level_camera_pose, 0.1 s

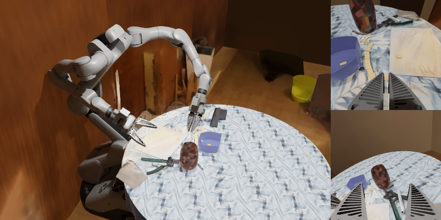R -82 1066 1309, 87 38 -33, -45 29 -85, 119. L 160 1219 1559, -30 75 -59, -89 0 45, 12. Camera 1255, 0 56 83, 100 0 0
R479766577587538467455529415119 L540805640470575441411500545012

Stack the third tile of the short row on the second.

L528804635470575441411500545007
